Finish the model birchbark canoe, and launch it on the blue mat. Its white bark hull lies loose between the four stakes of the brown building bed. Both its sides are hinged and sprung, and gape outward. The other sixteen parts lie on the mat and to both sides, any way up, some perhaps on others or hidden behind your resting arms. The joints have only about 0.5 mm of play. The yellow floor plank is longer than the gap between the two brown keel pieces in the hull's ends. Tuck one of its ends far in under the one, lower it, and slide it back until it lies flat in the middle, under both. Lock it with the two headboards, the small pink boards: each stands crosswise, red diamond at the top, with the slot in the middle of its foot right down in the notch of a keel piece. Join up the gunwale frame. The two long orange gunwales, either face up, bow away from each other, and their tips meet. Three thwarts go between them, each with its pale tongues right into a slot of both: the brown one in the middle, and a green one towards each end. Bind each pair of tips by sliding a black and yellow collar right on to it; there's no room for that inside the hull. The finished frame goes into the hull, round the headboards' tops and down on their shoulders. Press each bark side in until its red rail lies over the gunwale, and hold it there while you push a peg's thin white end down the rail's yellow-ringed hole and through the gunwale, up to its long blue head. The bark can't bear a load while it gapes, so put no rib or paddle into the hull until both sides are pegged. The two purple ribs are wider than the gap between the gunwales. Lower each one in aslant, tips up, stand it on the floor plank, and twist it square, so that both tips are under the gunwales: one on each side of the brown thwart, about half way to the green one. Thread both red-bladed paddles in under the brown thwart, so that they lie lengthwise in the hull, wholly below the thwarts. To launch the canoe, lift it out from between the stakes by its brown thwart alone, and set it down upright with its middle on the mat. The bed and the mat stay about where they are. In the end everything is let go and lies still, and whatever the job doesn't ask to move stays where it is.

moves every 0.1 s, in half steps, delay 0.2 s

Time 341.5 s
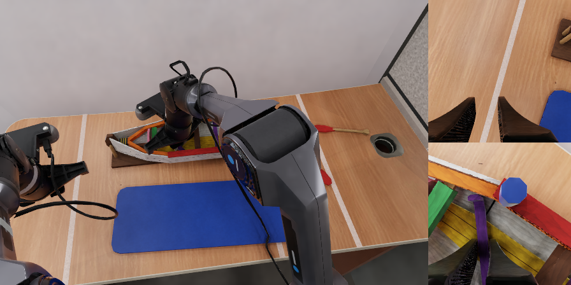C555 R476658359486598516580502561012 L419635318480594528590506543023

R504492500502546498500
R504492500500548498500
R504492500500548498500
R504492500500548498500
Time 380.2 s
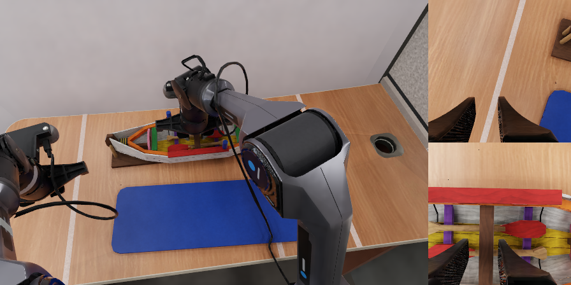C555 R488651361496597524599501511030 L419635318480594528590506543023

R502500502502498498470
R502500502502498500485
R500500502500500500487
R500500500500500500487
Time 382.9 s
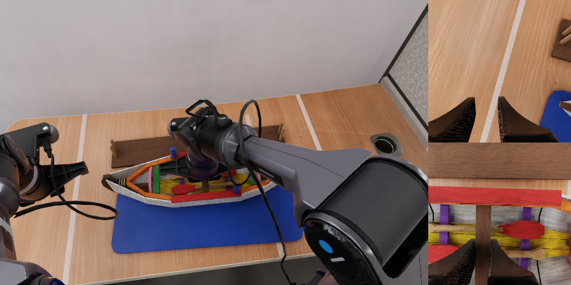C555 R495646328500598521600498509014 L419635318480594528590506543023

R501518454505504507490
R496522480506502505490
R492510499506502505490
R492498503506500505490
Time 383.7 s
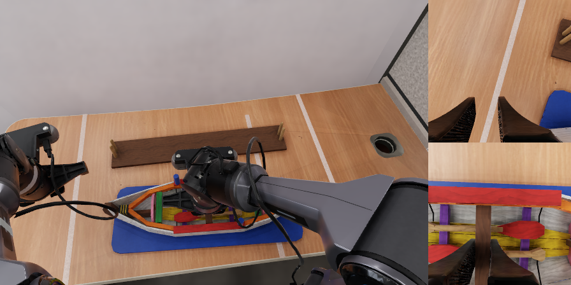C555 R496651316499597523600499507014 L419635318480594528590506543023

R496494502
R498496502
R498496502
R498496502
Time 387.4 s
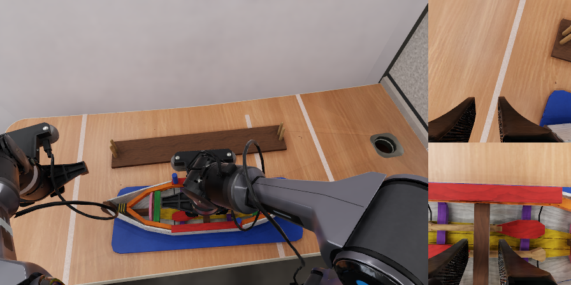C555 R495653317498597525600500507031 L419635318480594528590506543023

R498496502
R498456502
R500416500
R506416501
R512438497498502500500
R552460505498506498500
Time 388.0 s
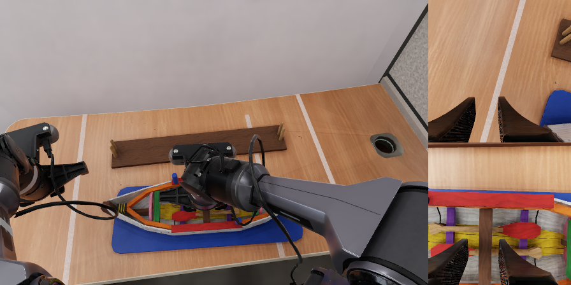C555 R495647318497596526600501507031 L419635318480594528590506543023

R587466517500510498500
R624468525502514496500
R644476523503514492500
R650480523503514492500
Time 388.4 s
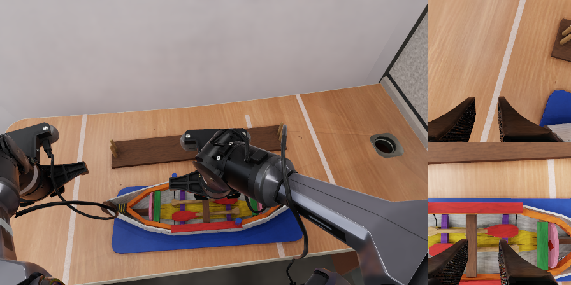C555 R503639321498596528600501503031 L419635318480594528590506543023

R650482525505512494500
R648482525505512494500
R646484527507512495500
R644486531506512497500
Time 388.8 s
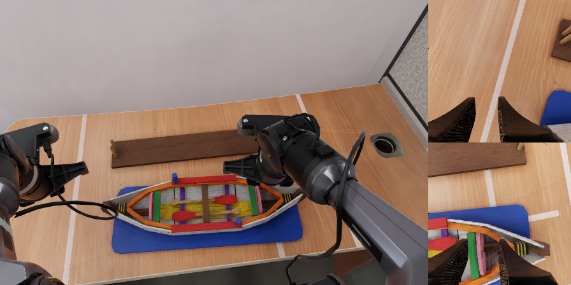C555 R529636326506596528600496493031 L419635318480594528590506543023

R643484536508510497500
R619492536508508497500
R593500531508506497500
R552500521506502499500
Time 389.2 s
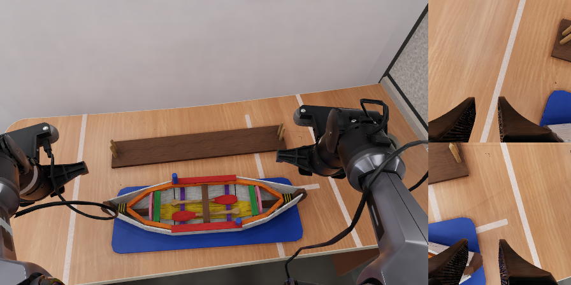C555 R554635330511595529598494484031 L419635318480594528590506543023

R523496514
R507494511
R503494508
R501494508
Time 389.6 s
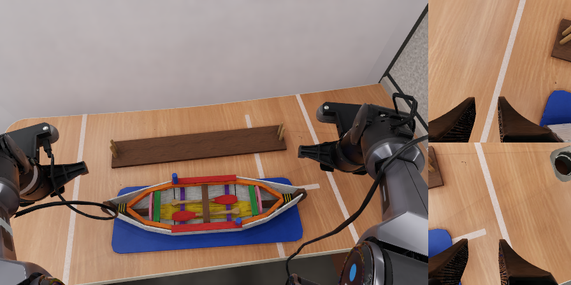C555 R562636332512594531598493482031 L419635318480594528590506543023

R501494508
R501494506
R502496504
hold
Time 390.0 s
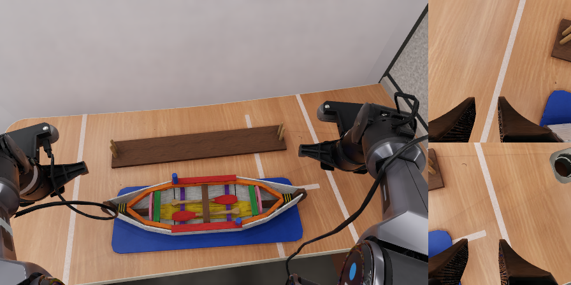C555 R562636333512594532598494482031 L419635318480594528590506543023

hold
hold
hold
hold
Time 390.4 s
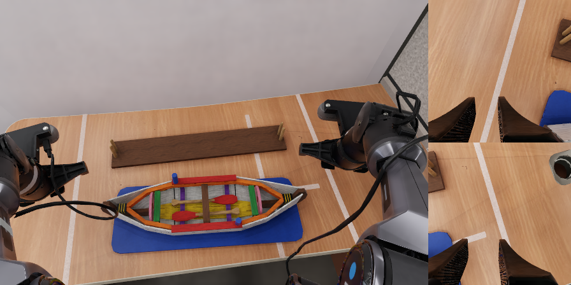C555 R562635333512594532598494482031 L419635318480594528590506543023

hold
hold
hold
hold
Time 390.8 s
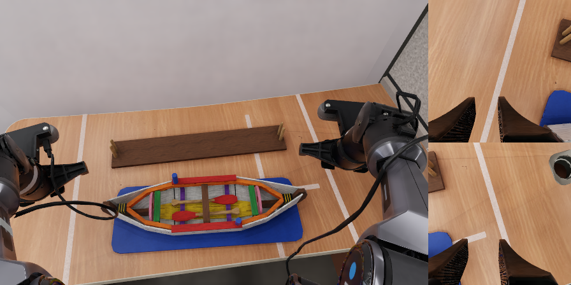C555 R562635333512594532598494482031 L419635318480594528590506543023

hold
hold
hold
hold
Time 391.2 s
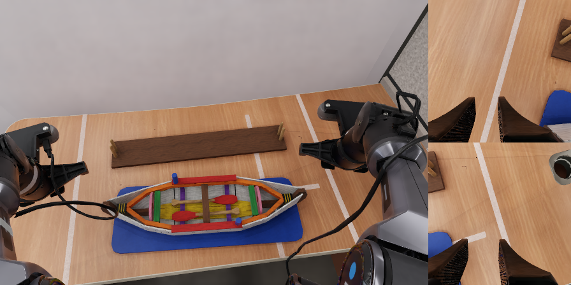C555 R562635333512594532598494482031 L419635318480594528590506543023

hold
hold
hold
hold
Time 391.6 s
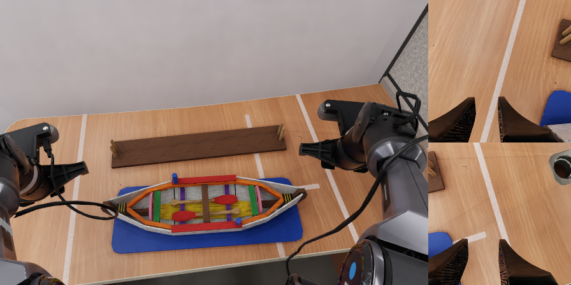C555 R562635333512594532598494482031 L419635318480594528590506543023

done
